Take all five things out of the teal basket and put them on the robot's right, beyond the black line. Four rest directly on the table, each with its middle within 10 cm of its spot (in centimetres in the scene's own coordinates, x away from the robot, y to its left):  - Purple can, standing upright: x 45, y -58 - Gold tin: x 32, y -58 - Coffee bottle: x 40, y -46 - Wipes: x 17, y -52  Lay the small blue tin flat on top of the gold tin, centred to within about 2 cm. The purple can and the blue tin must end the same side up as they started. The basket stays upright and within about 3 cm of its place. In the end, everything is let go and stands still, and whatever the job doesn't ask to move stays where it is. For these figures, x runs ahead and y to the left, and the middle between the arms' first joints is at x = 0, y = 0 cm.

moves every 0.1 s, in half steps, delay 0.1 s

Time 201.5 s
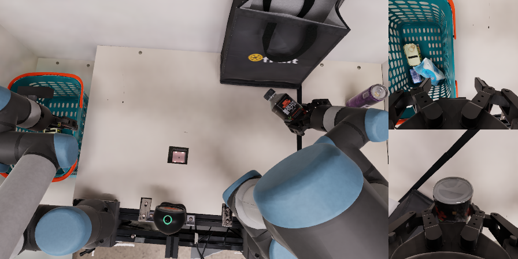C578 R588727312468588535426499433061 L399726300512599500599488500085

R686510479514598504490 L370550438476392514500
R671524480517594507490 L385578442479402515500
R633558484515574506490 L417618455485428510500
R598586489513554506490 L443652464490450508500
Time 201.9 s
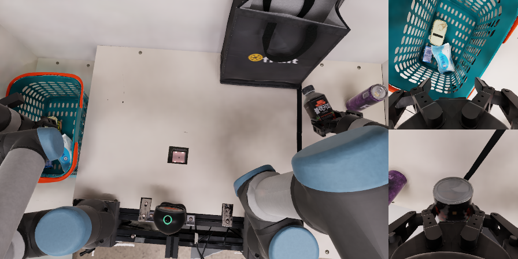C578 R611728310484586549405501468061 L383731293508599494589495546085

R562602492509534505490 L470674473493470504500
R535612495506520502490 L485686477495484503500
R518594496504510501490 L495674480498492501500
R507576498 L500660484
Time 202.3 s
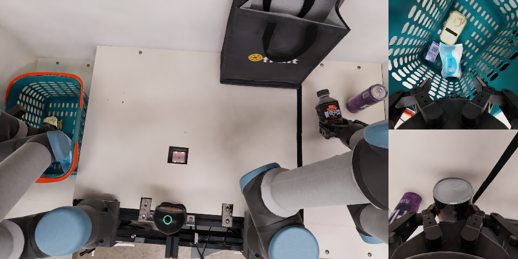C578 R621740309492583555401500485061 L378750290507599492580499559085

R502550499502502501524 L502626484
R502530501500500500524 L501596488
R502514501500500500524 L501562490
R502506501500500500524 L500538492
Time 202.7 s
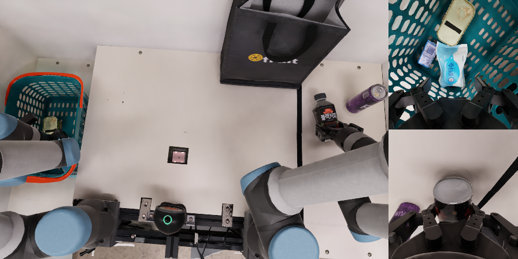C578 R621747308492583555401500486061 L378766289507599492580499560085

R502502501500500500524 L500522494
R502500501500500500510 L500512494
L500508494
L500506494
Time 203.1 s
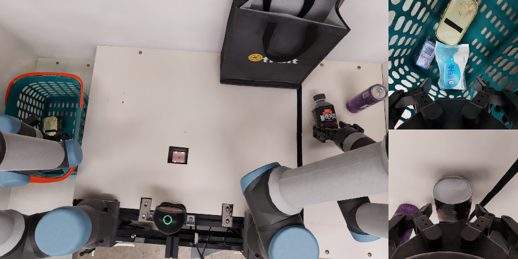C578 R621748308492583555401500486085 L378769289507599492580499560085

L499504496
L501502496
hold
hold
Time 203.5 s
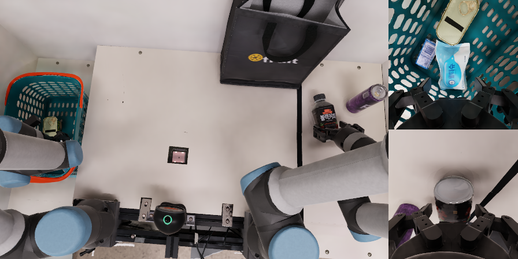C578 R621748308492583555401500486085 L378770288507599492580500560085

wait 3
R500494500 L499512502
R501490498 L500524500
R502478494 L501554498
R501468490 L501578496
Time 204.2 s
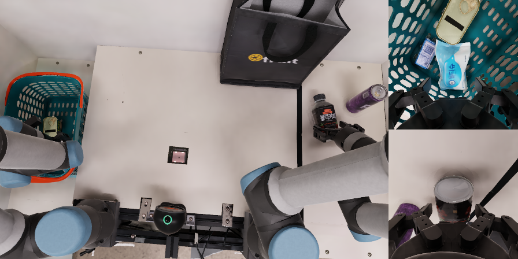C578 R621747308492583555401500486085 L378771288507599492580500560085

R502454484 L501590496
R501442480 L503592495
R502434476 L503578497
R500430475 L502562499
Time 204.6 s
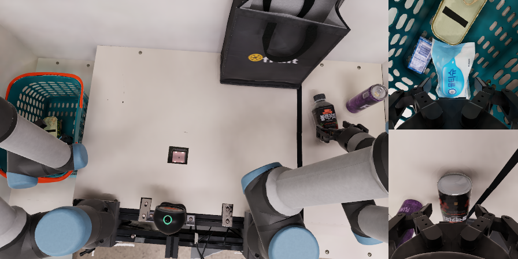C578 R622742307492583555401500486085 L379781287507599492580500560085

R500434475 L500542500
R500438477 L500526500
R499448481 L500508500500502500460
R500456484 L500496500500502500460
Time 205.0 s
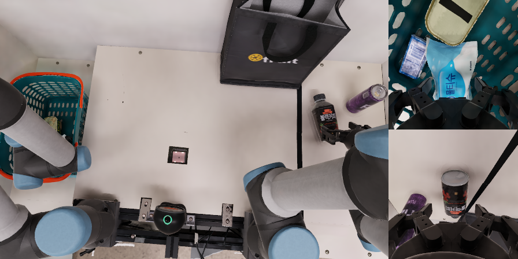C578 R622734304492583555401500486085 L379786287507599492580500560085

R499466487 L500486500500500500460
R500476492 L500480500
R500500500 L500500500500500500460
R500500500 L500500500500500500460
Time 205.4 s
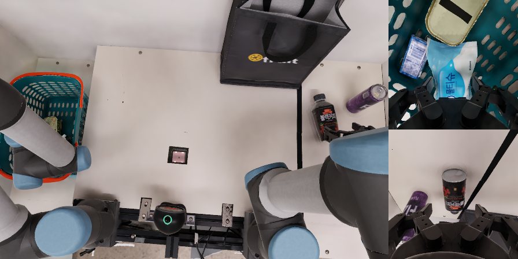C578 R622730302492583555401500486085 L379786287506599492580500560076

L500500500500500500460
L500500500500500500460
hold
hold
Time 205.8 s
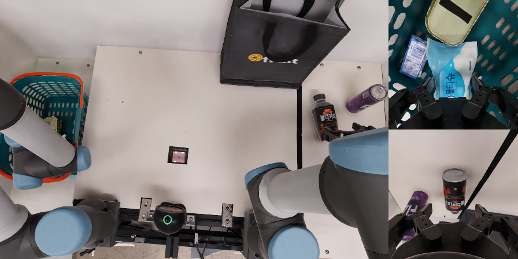C578 R622730303492583555401500486085 L379786287506599492580500560076

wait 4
R493500502498498499500 L500484500
R489500503497496497500 L499466502
R473500509494488492500 L498420506
R459500514490482489500 L495378509
R437498520488472484500 L494336513
R418496528485464479500 L494308515
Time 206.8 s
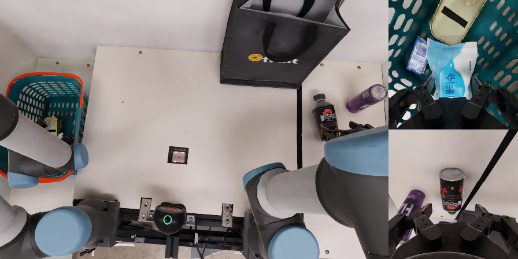C578 R619730304492584553402502482085 L379778288506599492580500560076

R402496532481456476500 L494292515
R391494535478450473500 L493282517
R383494535478446473500 L495278517
R379494534476442473500 L499278518502504501490
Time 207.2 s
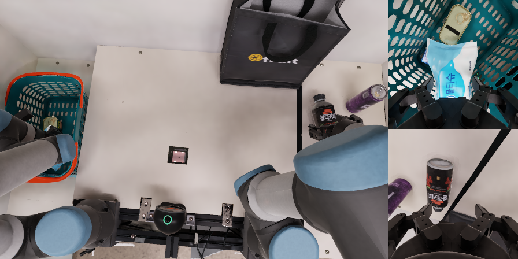C578 R608730307491589545406508466085 L378754290507599491580500560076

R378492531478440475500 L527300524502518501490
R376492531477440477500 L554326529504532499490
R376492529477440479500 L604372536506558500490
R375492527476440481500 L645414545508578500490
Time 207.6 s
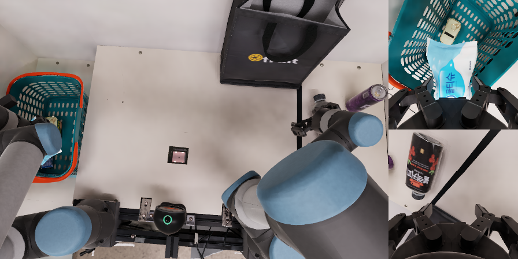C578 R593730311490594534419512443085 L380730293506599492583500555076

R374492522477440484500 L677448549508596500490
R373490520477438484500 L697472553510606501490
R374490514479440486500 L707488553508612500490
R375490510480440489500 L714498551508614500490
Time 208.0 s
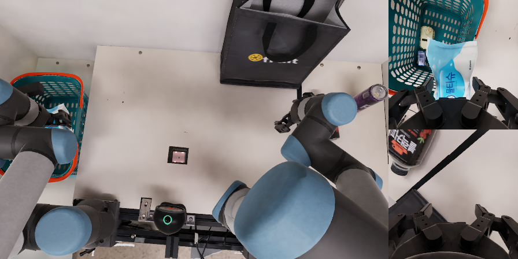C578 R577730314490597522436510424085 L400722300503600493598498521076

R381490505482444491500 L717506550506614502490
R388490501481448493500 L717514550506614502490
R400492496483454495500 L719520548506616502490
R411492493485460496500 L719526548505616503490
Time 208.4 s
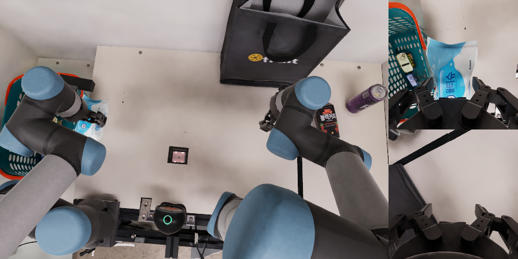C578 R563729315489599512456506410085 L425723306500600495597499474075

R428494491488466497500 L719532548503616503490
R440494490490472497500 L719536546503616505490
R456496492494480498500 L718542546501614504490
R469496494494486498500 L718546544501614504490
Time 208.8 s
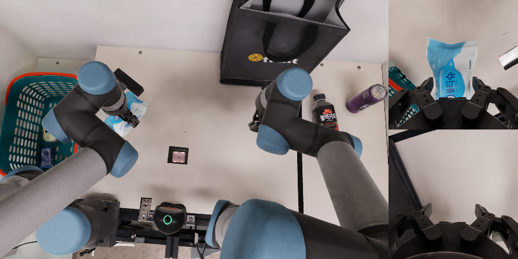C578 R553728313489599505470501405085 L451727312497600497573501432075

R480496497496490499500 L718552544500614506490
R488496499498494499500 L717556541498614506490
R494498500 L713558540498612506490
L707558539498608508490
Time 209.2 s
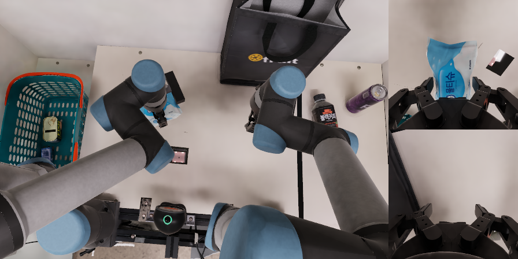C578 R550728313489599502475500403085 L477733317493600500533502406075

L685554535497596505490
L663548531497586505490
L626538523497566503490
L594528519499550504490
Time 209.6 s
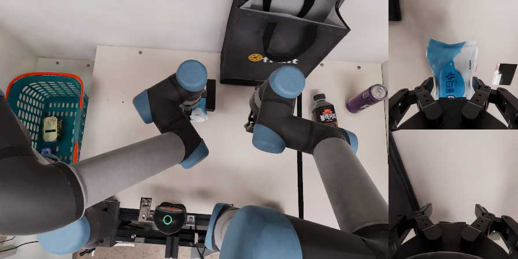C578 R550728313489599502475500403085 L499739321491600501493501400075

L561518512499532502490
L537510508499518502490
L521504506500510500490
L512502503
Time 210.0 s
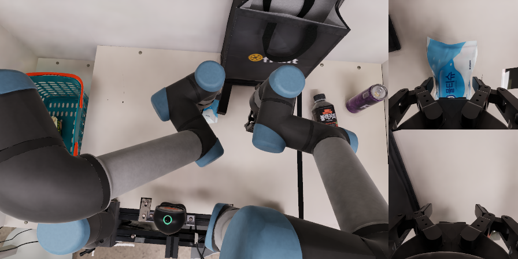C578 R550728313489599502476500403085 L508742323490599502476500403075

L506500502
L504500501
hold
hold
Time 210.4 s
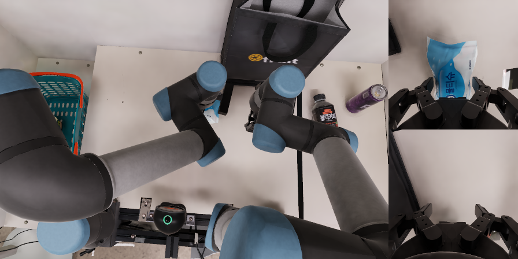C578 R550728313490599502476500403085 L509742323490599502475500403075

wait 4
L500516500
L498532499501500498490
L498540499
L496546499
L496536499499500498514
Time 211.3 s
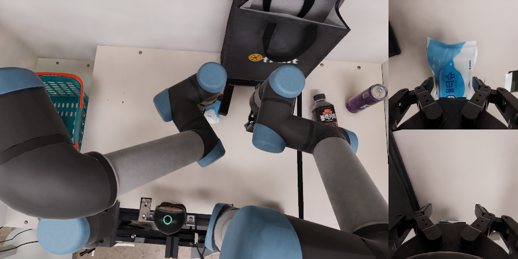C578 R550728313490599502476500403085 L509745323491600503475501403075

L496526499499500498510
L496516499498500499510
L494510498498500499510
L494492498500500500510
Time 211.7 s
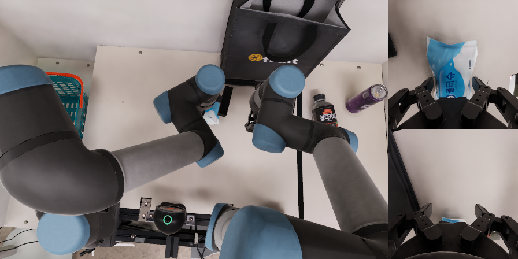C578 R550728313490599502476500403085 L510748324492600503475501403080

L497478497
L492444498
L490412499
L465394507
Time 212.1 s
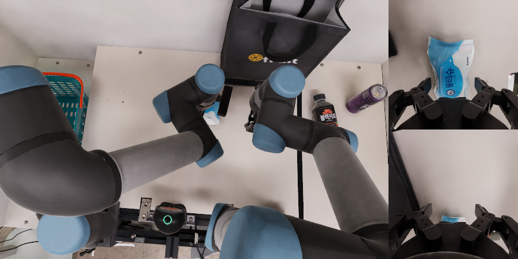C578 R550728313490599502476500403085 L509746323492600503474501403085

L438388515
R484502504 L398396526
R466506510 L366406535
R418514521 L340416540
